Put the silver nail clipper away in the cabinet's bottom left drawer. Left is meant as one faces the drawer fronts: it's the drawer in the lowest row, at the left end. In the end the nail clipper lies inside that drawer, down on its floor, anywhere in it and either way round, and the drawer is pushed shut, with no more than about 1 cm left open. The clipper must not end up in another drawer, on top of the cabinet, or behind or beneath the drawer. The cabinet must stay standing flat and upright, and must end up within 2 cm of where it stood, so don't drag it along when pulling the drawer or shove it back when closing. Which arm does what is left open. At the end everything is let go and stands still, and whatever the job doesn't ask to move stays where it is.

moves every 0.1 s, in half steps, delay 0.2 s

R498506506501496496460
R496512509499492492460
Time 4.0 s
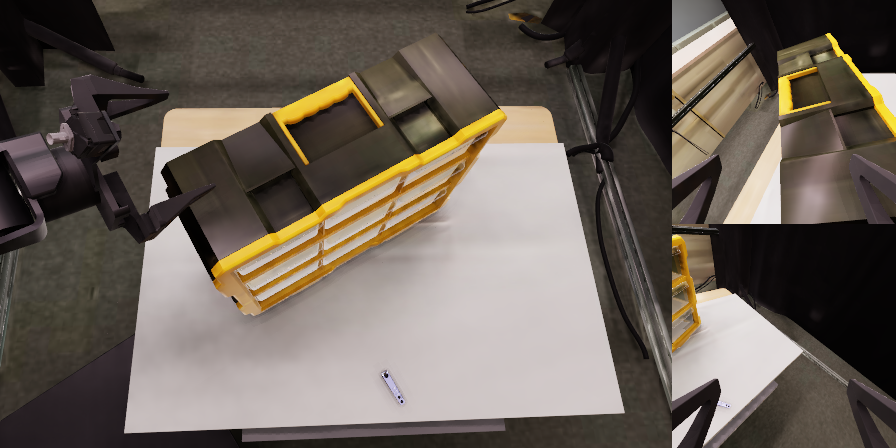C570 R530600219576536555565473429099e524592129 L467599310576535555546531417099e379591332

R489536519497482483460
R484550530499474474463
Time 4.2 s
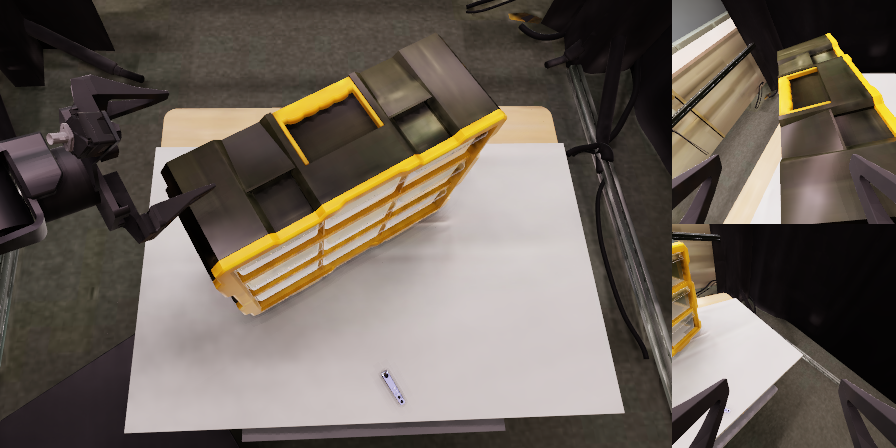C570 R530599220576532557565471430065e524593129 L467599310576535555546531417099e379591332

R476578534494468474479e497546483
R479582537493464468493
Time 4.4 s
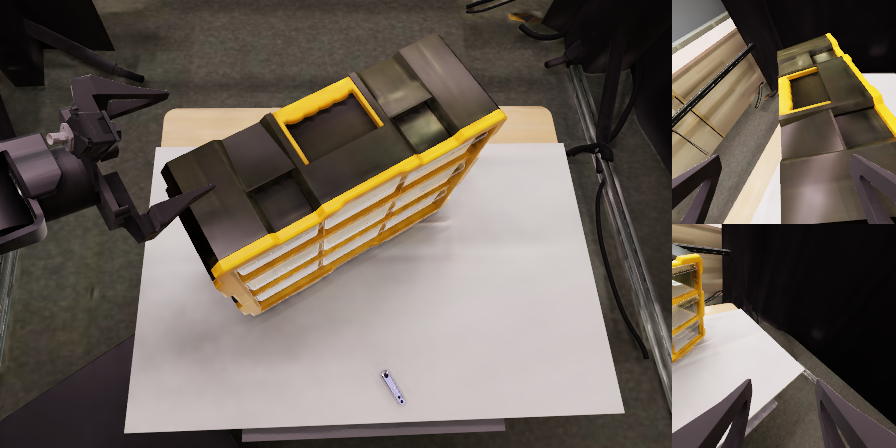C570 R528602225572521566569465436035e524597129 L467599310576535555546531417099e379591332

R479582537493464465500
R487586535493468468500
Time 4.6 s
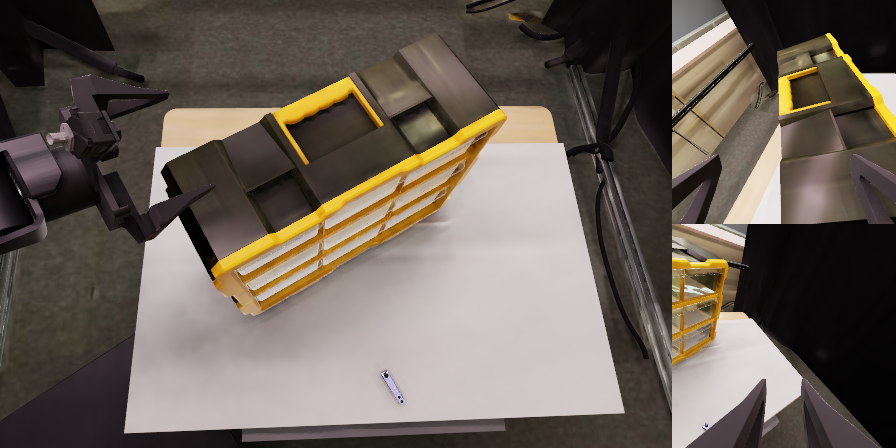C570 R523609232560508580572452450027e524603127 L467599310576535555546531417099e379591332

R497588539493470468500
R499586539493470465500
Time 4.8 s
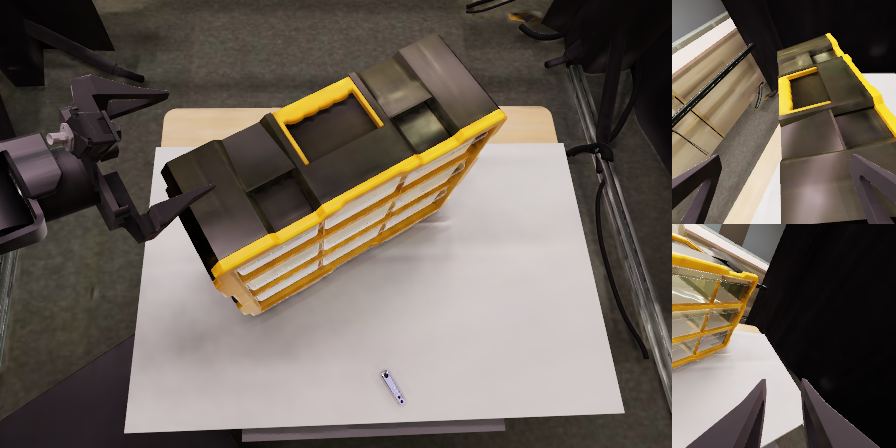C570 R520613236551502586572445458027e524606127 L467599310576535555546531417099e379591332

R500588542494470464500
R497588545494468464500
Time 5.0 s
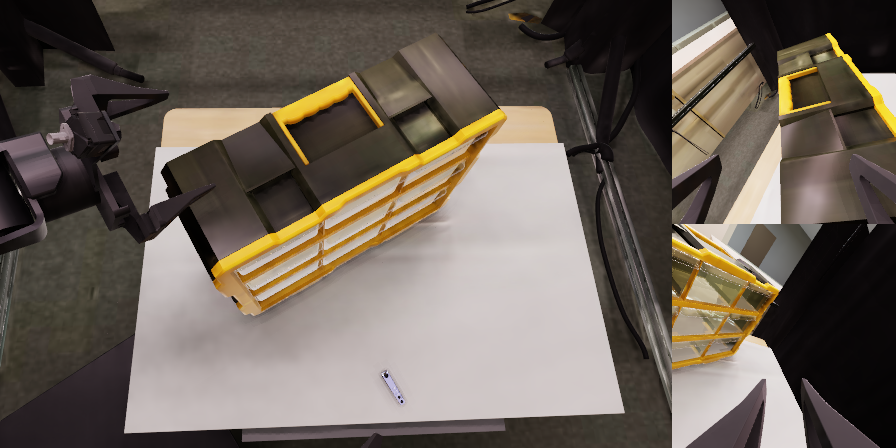C570 R517621241536493593566432469027e524609128 L467599310576535555546531417099e379591332

R491590550493466465500
R489584553496466465500
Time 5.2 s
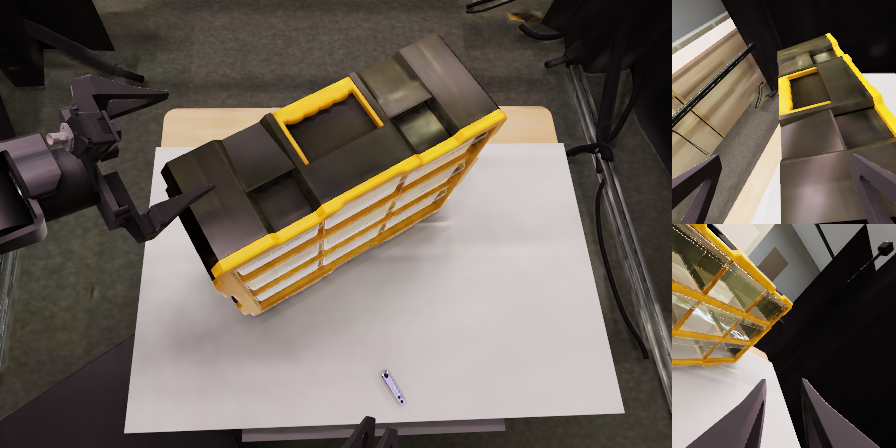C570 R516626244525489596561425475027e525611130 L467599310576535555546531417099e379591332

R492586553497466463500
R492588553495466462500
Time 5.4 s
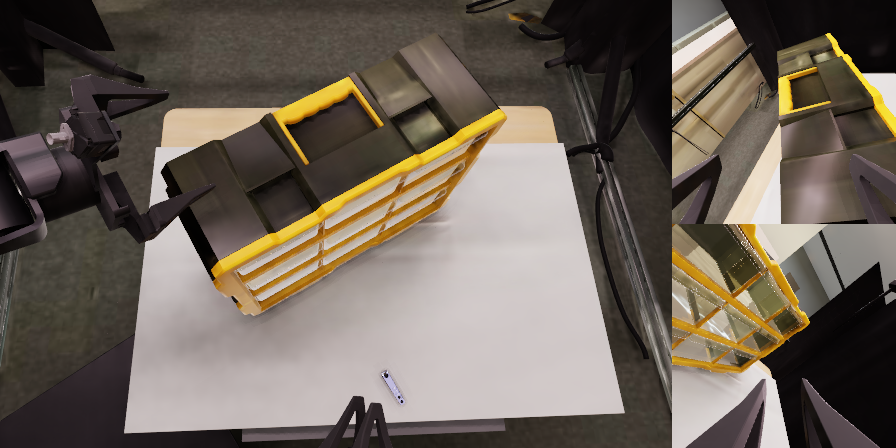C570 R512632250509486599553417483027e526613134 L467599310576535555546531417099e379591332

R494588553494468464500
R494584553495468462500
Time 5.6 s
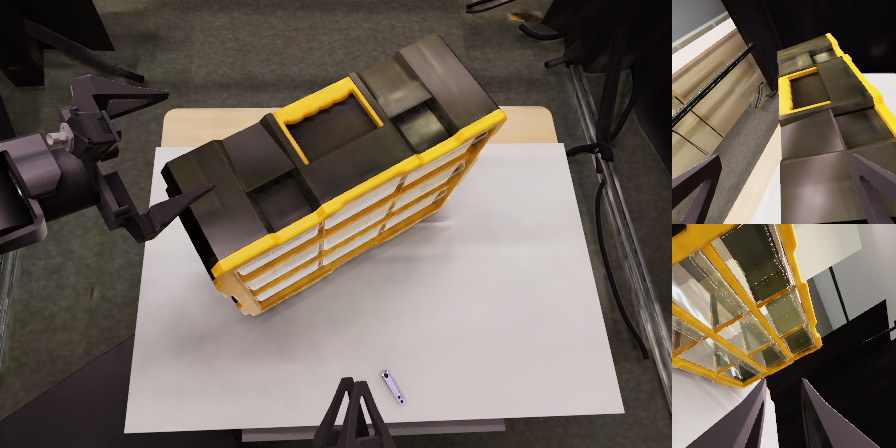C570 R509640256489485598539408490027e528616142 L467599310576535555546531417099e379591332

R492584553496466460500
R493584554496466460500
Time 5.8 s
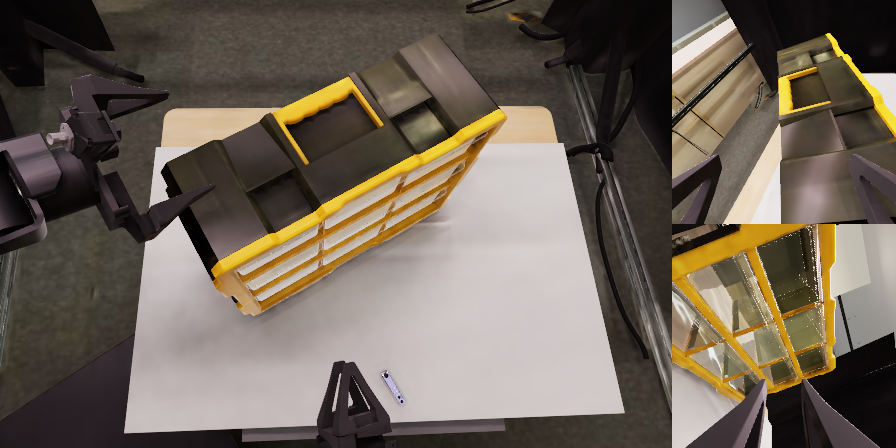C570 R507645260477486596529405493027e528617147 L467599310576535555546531417099e379591332

R489580556496472465500
R485574558496478470500
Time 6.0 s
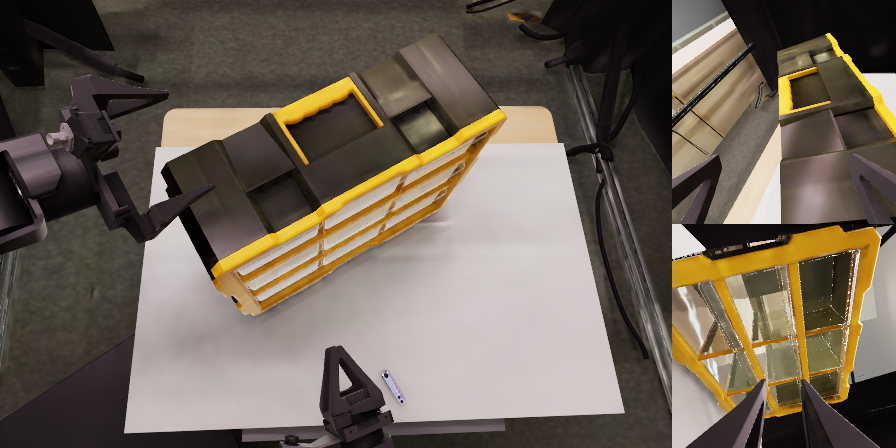C570 R504653265461491592516401497027e529619156 L467599310576535555546531417099e379591332

R474560553497484480500
R471554548495492489500
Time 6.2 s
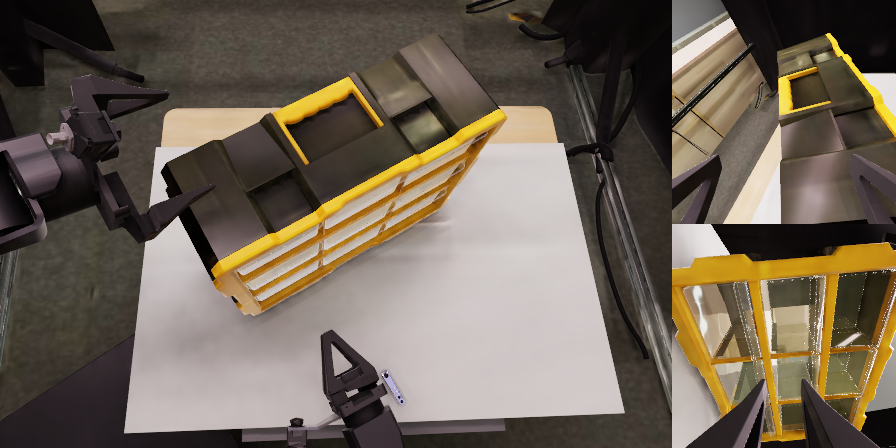C570 R501659271452496587505400498027e528621164 L467599310576535555546531417099e379591332

R475542529496498495500
R483532517
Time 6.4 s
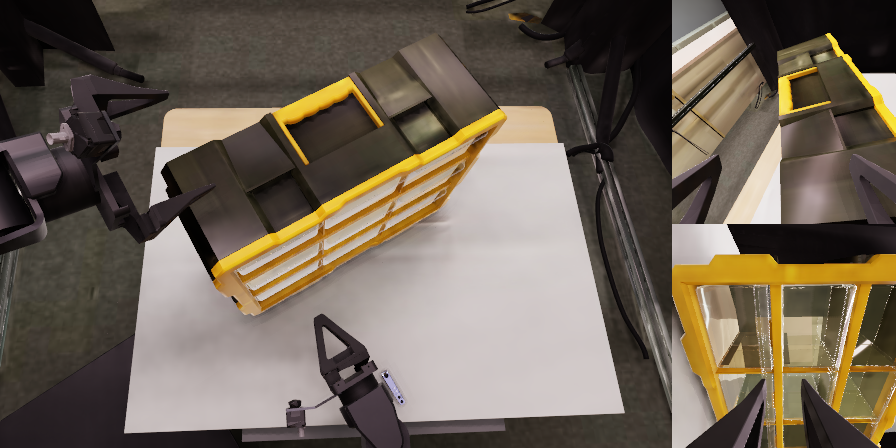C570 R498663276448498586500400498027e528623171 L467599310576535555546531417099e379591332

R494520505
R499514502
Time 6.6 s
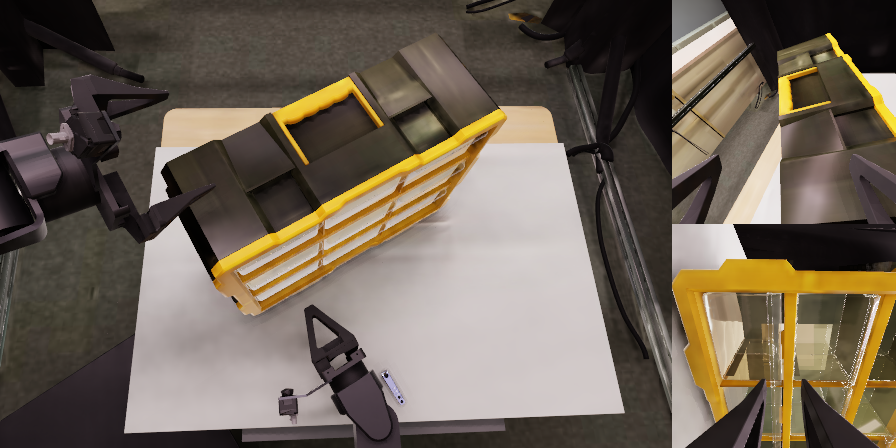C570 R496665278449499586500400498027e527625174 L467599310576535555546531417099e379591332

R500512500
R498512499
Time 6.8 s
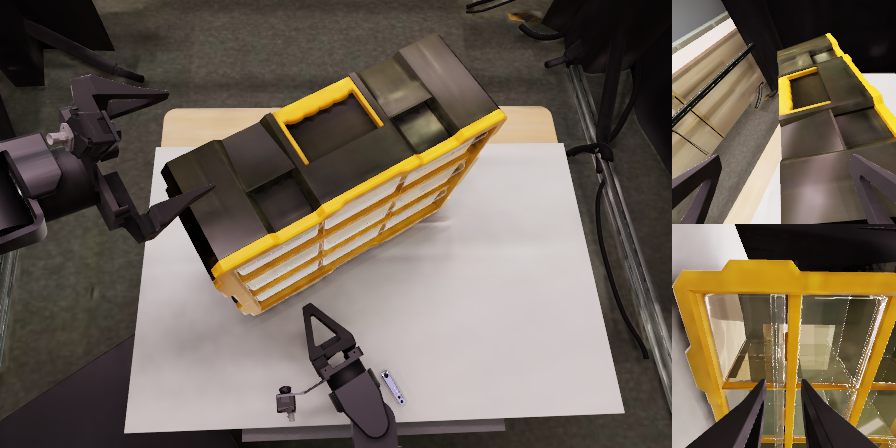C570 R496665278449499586500400498027e527625174 L467599310576535555546531417099e379591332

R498508499
R498506499
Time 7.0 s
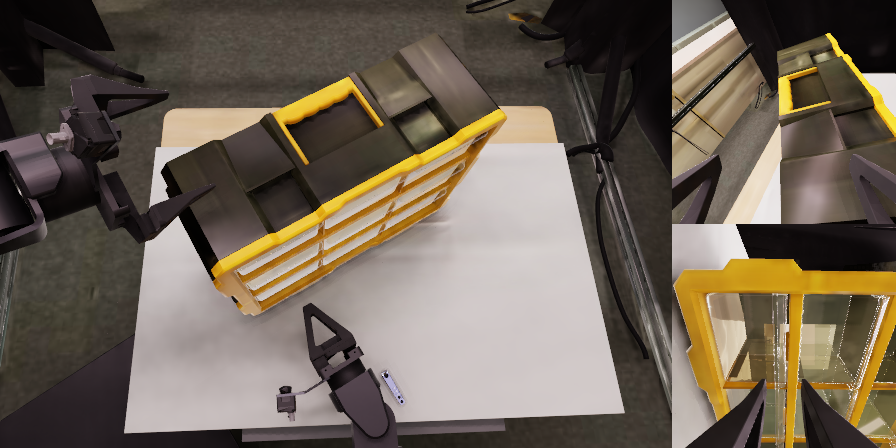C570 R496666278449499586500400499027e527625174 L467599310576535555546531417099e379591332

hold
hold
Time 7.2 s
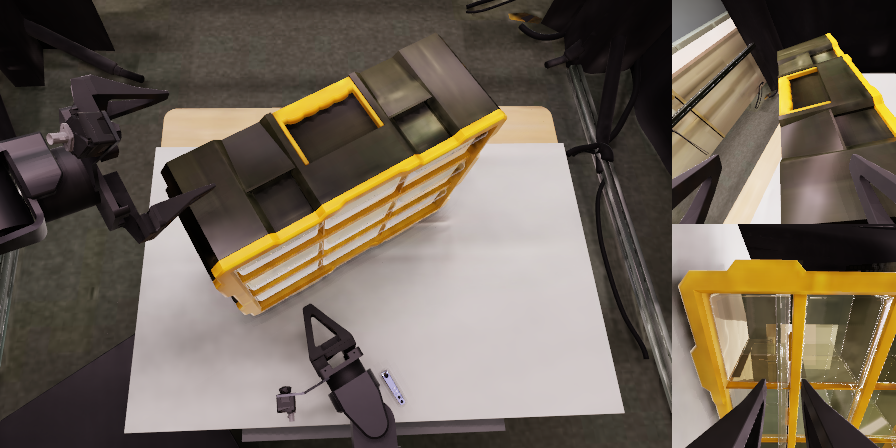C570 R496666278449499586500400499027e527625174 L467599310576535555546531417099e379591332

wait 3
R497500505
R494500508
R486500520
R482500529
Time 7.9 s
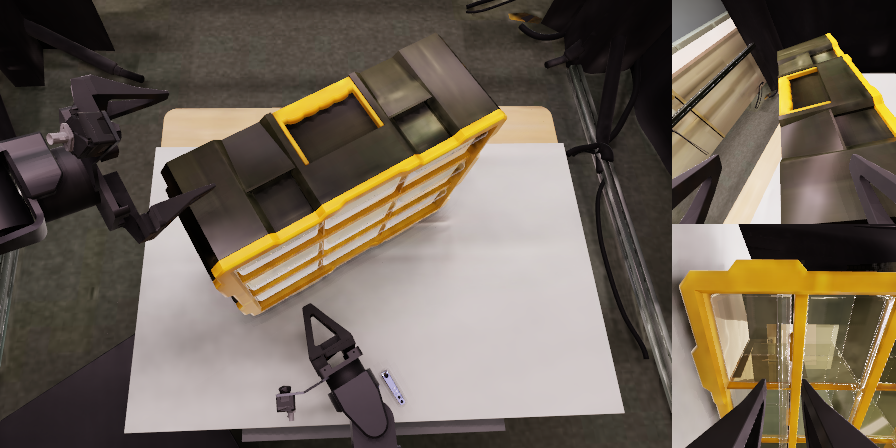C570 R495667279449499586500400499027e527626175 L467599310576535555546531417099e379591332

R477502535
R477500535
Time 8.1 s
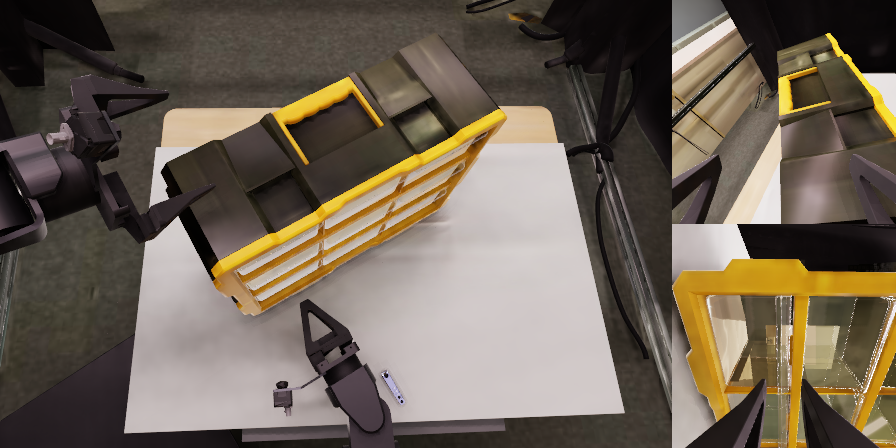C570 R494667281449499586500400499027e526626177 L467599310576535555546531417099e379591332

R483500527
R490498520
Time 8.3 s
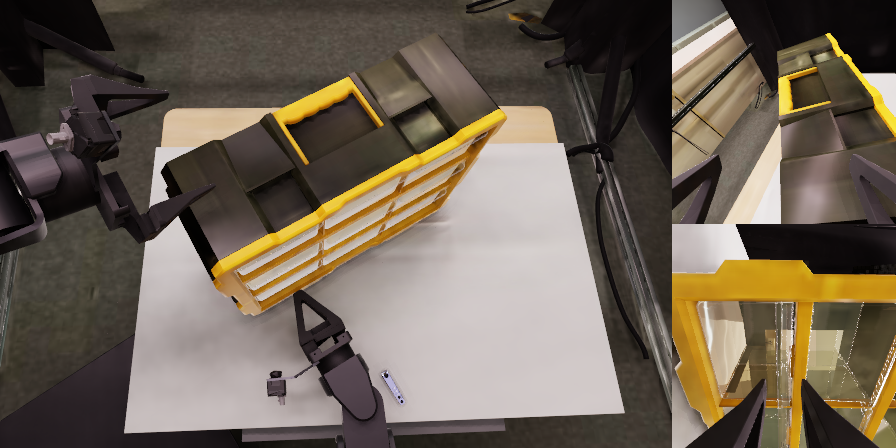C570 R491667285449499586500400499027e525626181 L467599310576535555546531417099e379591332

R498500513
R500498510
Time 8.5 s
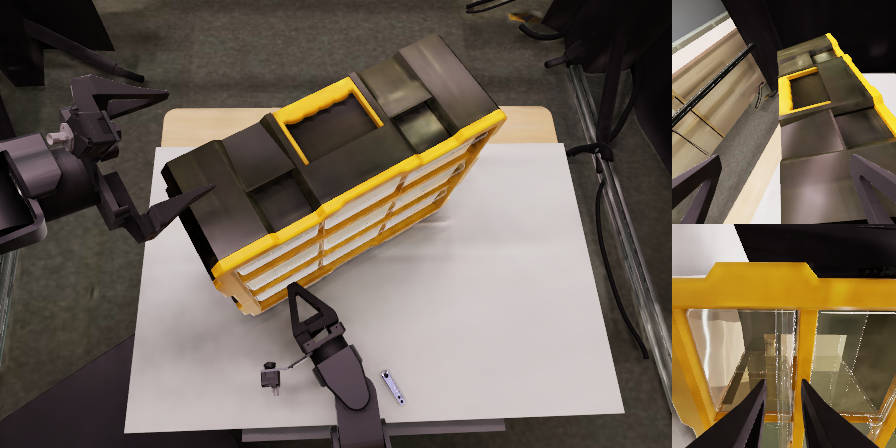C570 R489667287448499586500400499027e524627183 L467599310576535555546531417099e379591332

R501498506
hold
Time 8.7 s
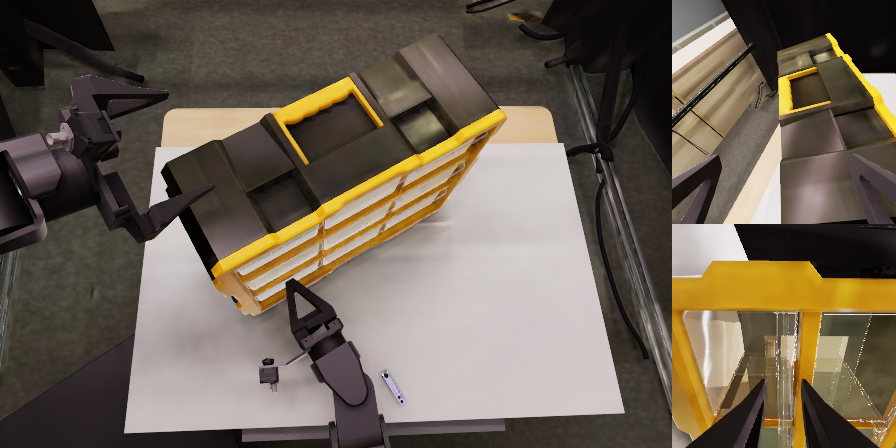C570 R489667288448500586499400499027e524627184 L467599310576535555546531417099e379591332

R503498502
R503498502
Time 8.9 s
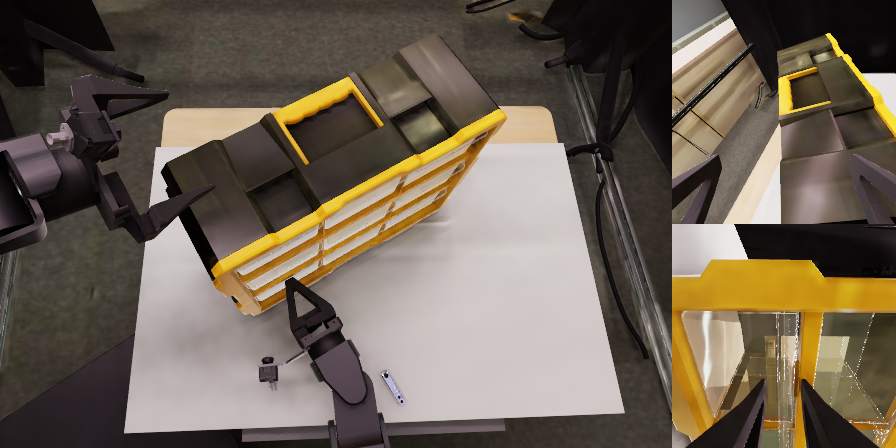C570 R489667288448500586499400499027e524627184 L467599310576535555546531417099e379591332

hold
hold
hold
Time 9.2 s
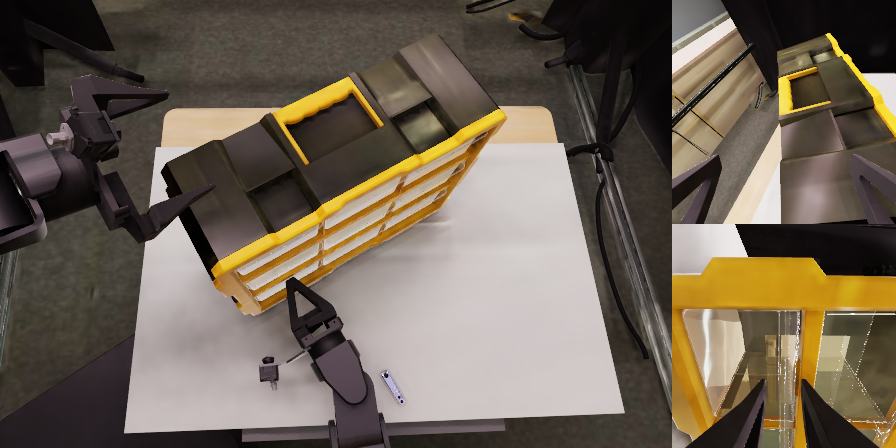C570 R489667288449500586499400499027e524627184 L467599310576535555546531417099e379591332

R500498500500500500473
R500498500500500500473
R500502500500500500487
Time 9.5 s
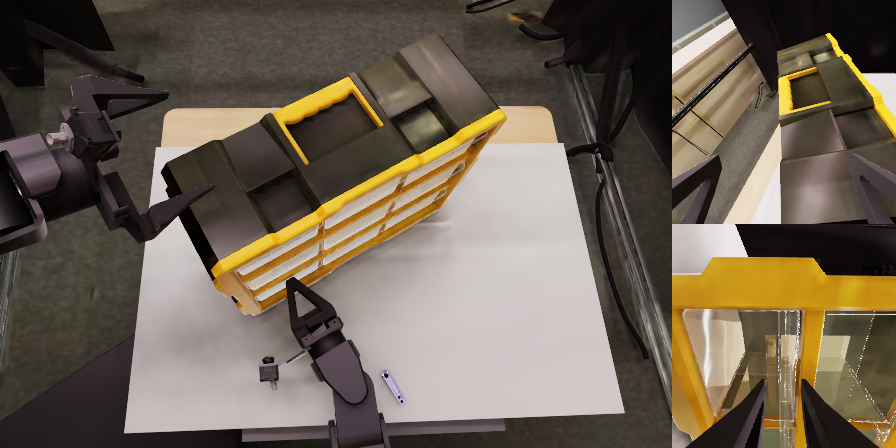C570 R489667288449499586499400499014e524627184 L467599310576535555546531417099e379591332

R500500500500500500488
R500502500500500500488
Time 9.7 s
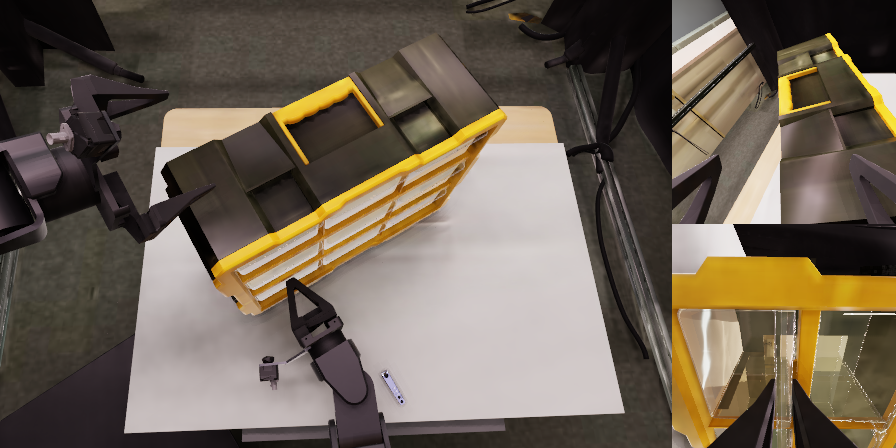C570 R489667288449499586500400499013e524627184 L467599310576535555546531417099e379591332

R500502500500500500488
R503500495
R507500490
R517500473
R525498459
R541500439
R547500428
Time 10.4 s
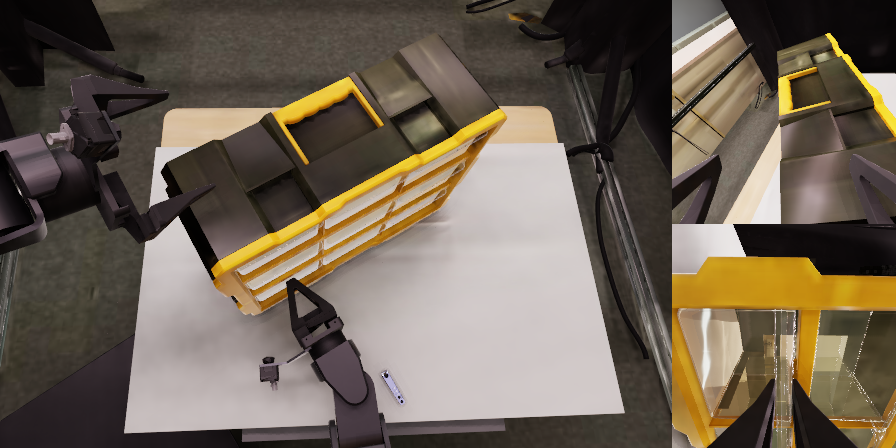C570 R490667286448499586500400499013e525627182 L467599310576535555546531417099e379591332

R548500426
R547500428
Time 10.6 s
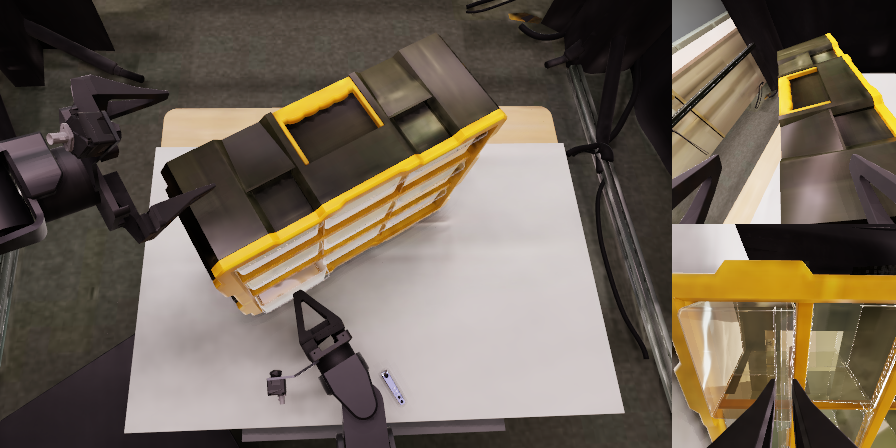C570 R494667280448499586500400499013e526626177 L467599310576535555546531417099e379591332

R543500433
R540500437
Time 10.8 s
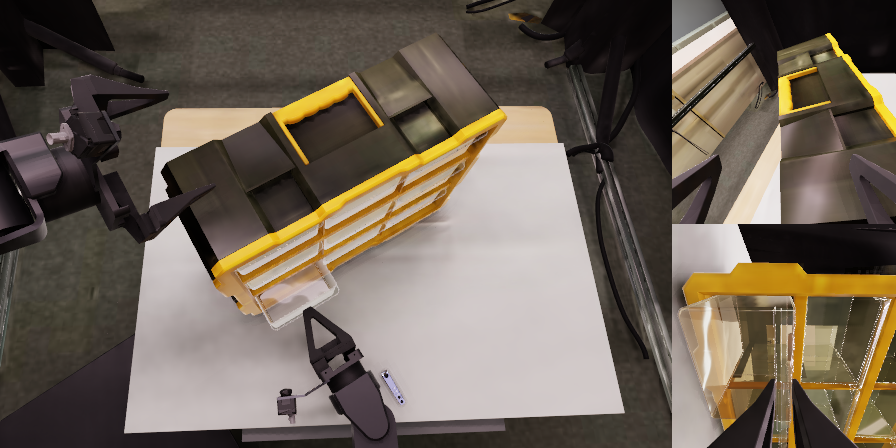C570 R497667274448499585500400499013e527625171 L467599310576535555546531417099e379591332

R530500455
R522500466
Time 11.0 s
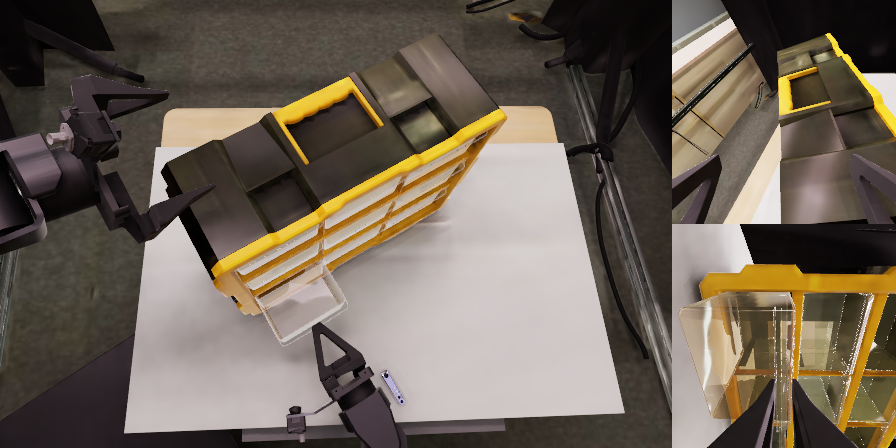C570 R501667268448499585500400499013e528624166 L467599310576535555546531417099e379591332

R512500479
R512500484
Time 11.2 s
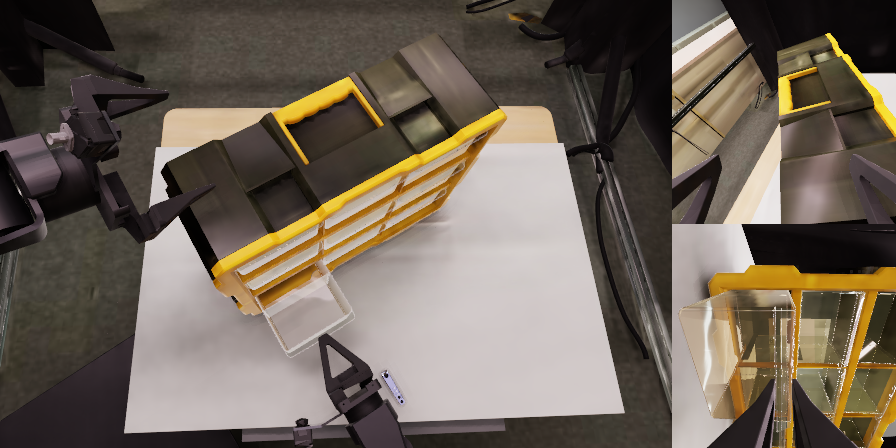C570 R502667267448499585500400499013e528624165 L467599310576535555546531417099e379591332

R510500485
R510500485
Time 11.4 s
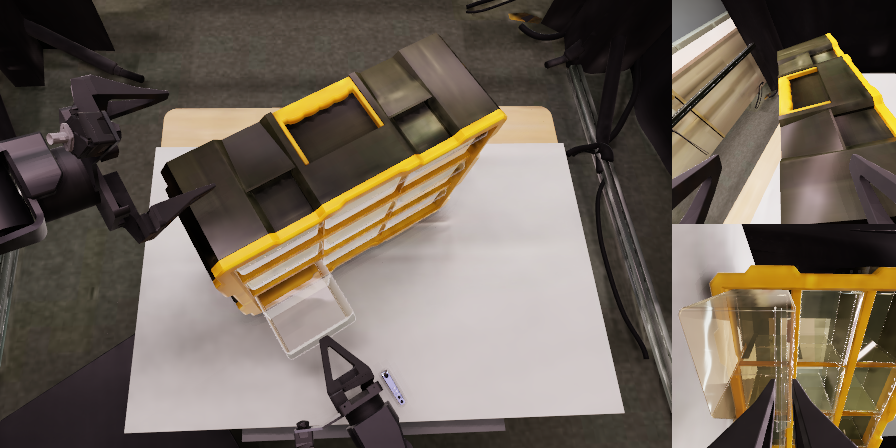C570 R502667267448499586500400499013e528624164 L467599310576535555546531417099e379591332

R510500485
R510500485
R508502489
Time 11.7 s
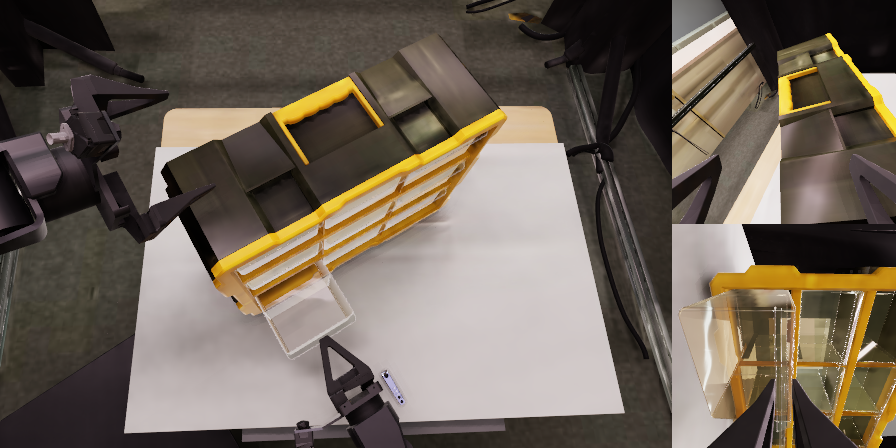C570 R502667266448499586500400499013e528624164 L467599310576535555546531417099e379591332

R503502495
R501502498
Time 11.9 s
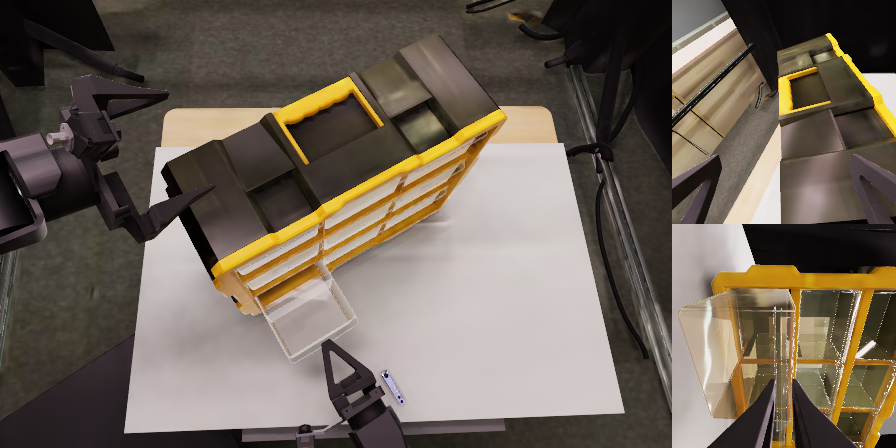C570 R503667265449499586500400498013e528623163 L467599310576535555546531417099e379591332

R500504497
R500504497
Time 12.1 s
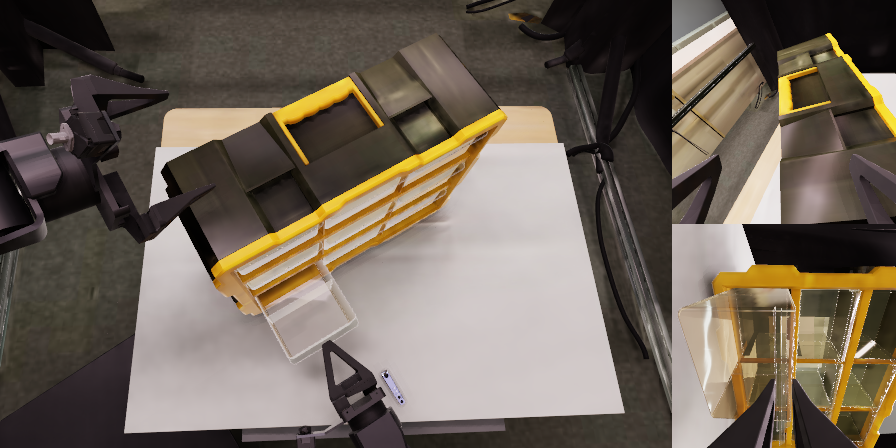C570 R503667265449499586500400499013e528623163 L467599310576535555546531417099e379591332

R500502497
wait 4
R500502500499500502524
R500502500500500500524
R502498501500500500520
R503488507
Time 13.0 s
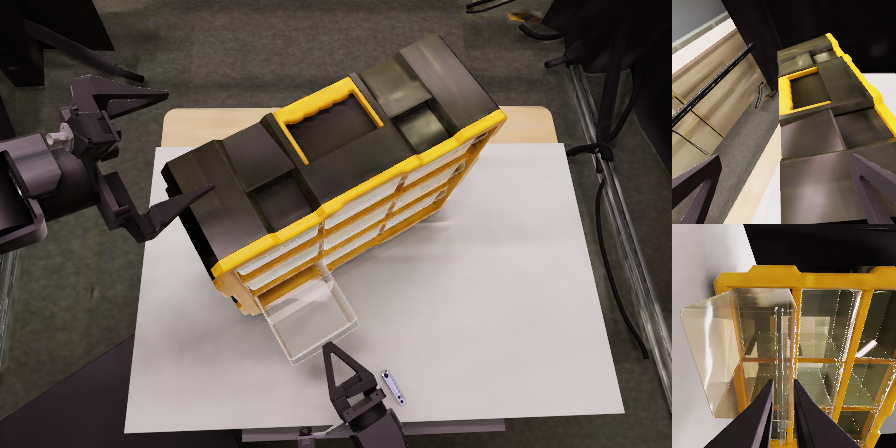C570 R503668264449501586500400501031e528623163 L467599310576535555546531417099e379591332

R501488506
R501492506
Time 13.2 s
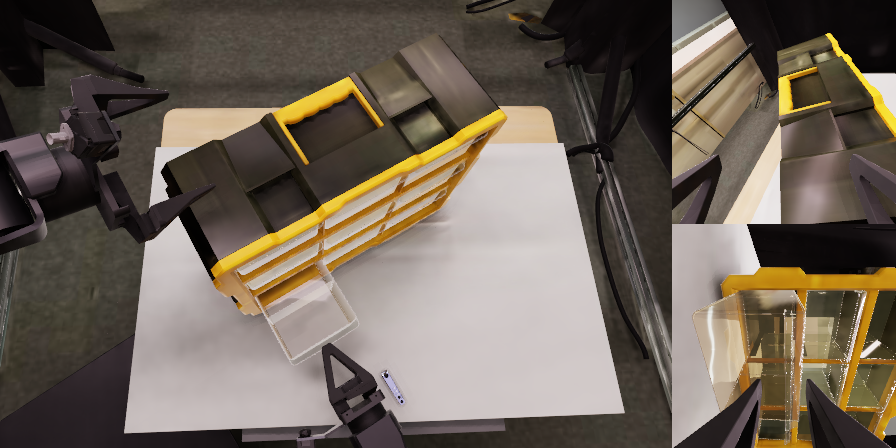C570 R503668264449501586500400501034e528623163 L467599310576535555546531417099e379591332

R501492506
R505494496
R509496487
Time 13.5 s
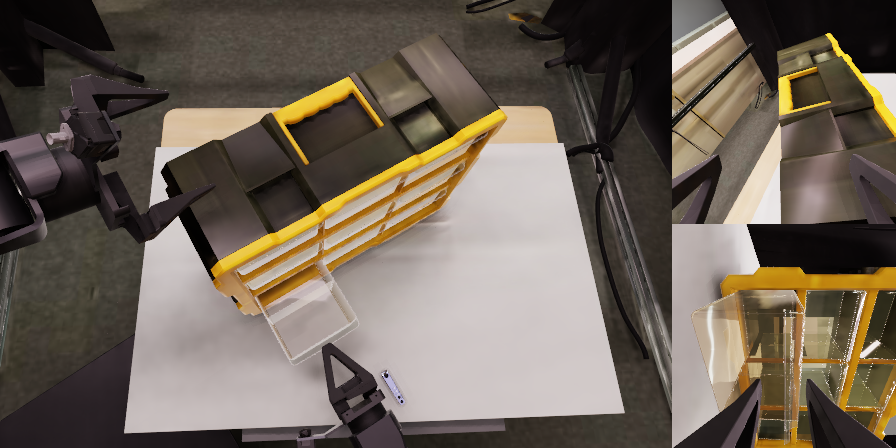C570 R503668264449500586500400500034e528623163 L467599310576535555546531417099e379591332

R523498472499496494500
R533502460497494488500
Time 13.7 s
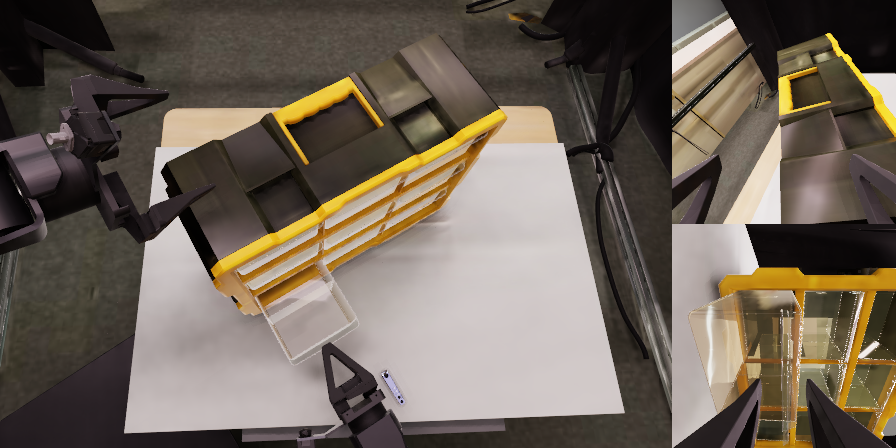C570 R503668264448500585500400500034e528623162 L467599310576535555546531417099e379591332

R537506465494486474500
R537508472492478463500
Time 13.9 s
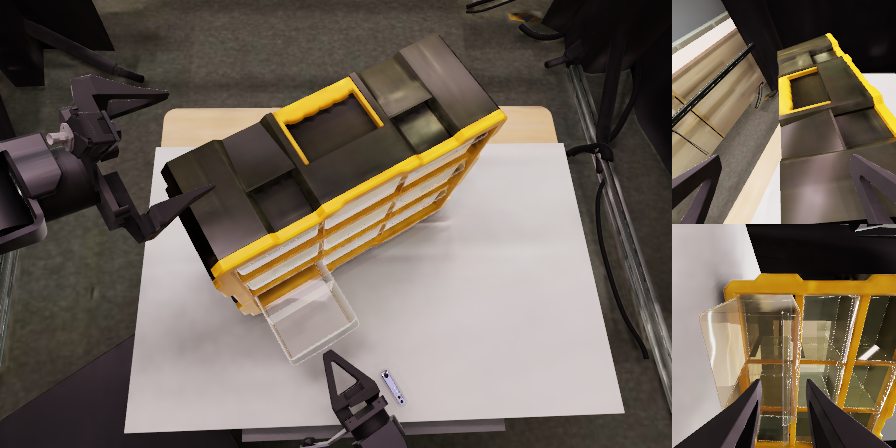C570 R505668259443504582495400501034e529621159 L467599310576535555546531417099e379591332

R539512486490476459500
R537516492488472455500
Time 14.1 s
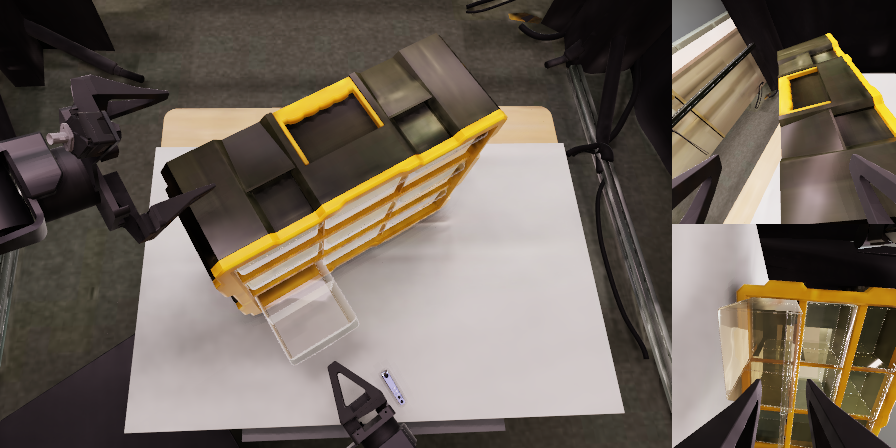C570 R507668257438511578485401502034e529618159 L467599310576535555546531417099e379591332

R534516497488470452500
R524512505489468453500
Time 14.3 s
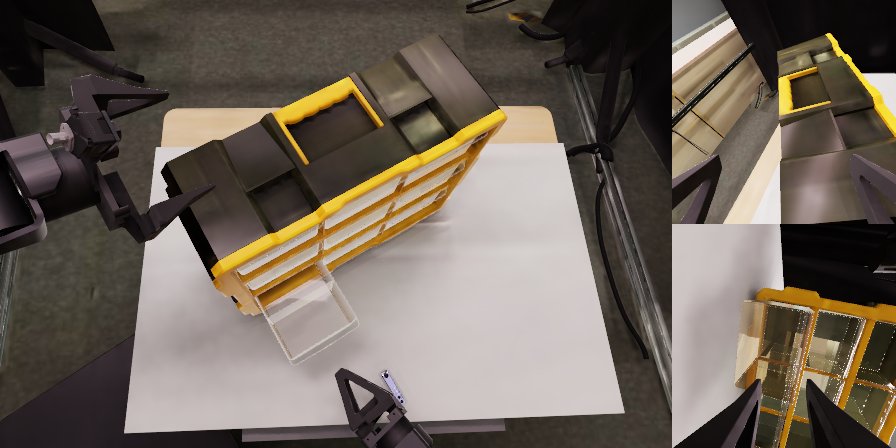C570 R511670253433528568465406504034e530613161 L467599310576535555546531417099e379591332

R521510505491468454500
R526514501489468453500
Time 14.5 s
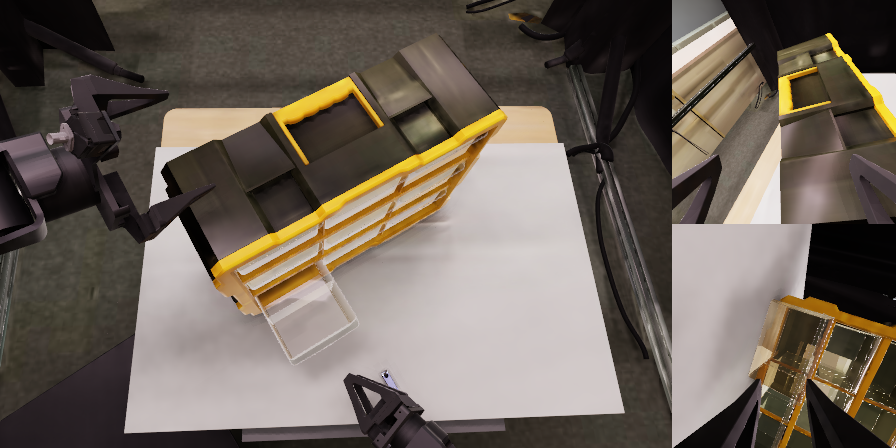C570 R513671253431538561453412502034e530610164 L467599310576535555546531417099e379591332

R527514500489468453500e497474535
R525510503489468453500e497478532
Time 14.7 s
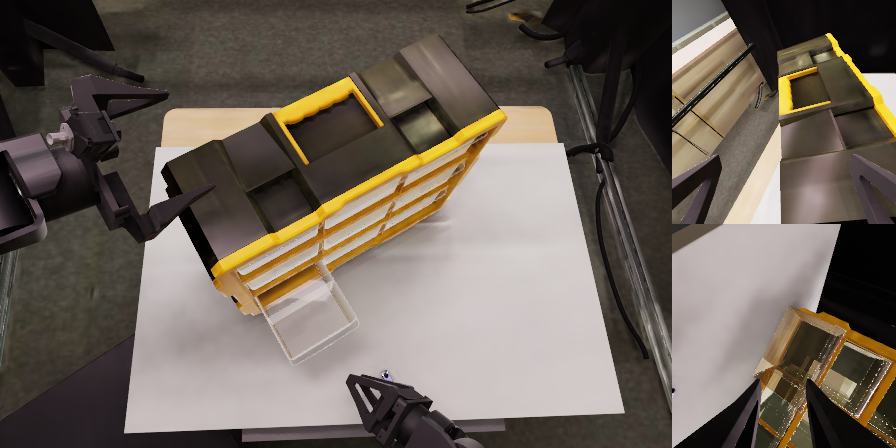C570 R515673252431551551439421498034e530606167 L467599310576535555546531417099e379591332

R524504507491470457500
R523498509493468455500
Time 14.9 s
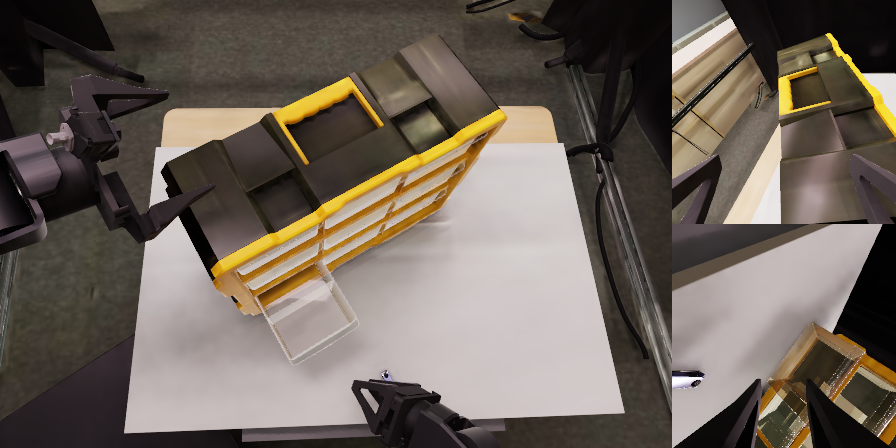C570 R517676250436565540427432494034e530604170 L467599310576535555546531417099e379591332

R523500509491466454500
R522508501488466455500
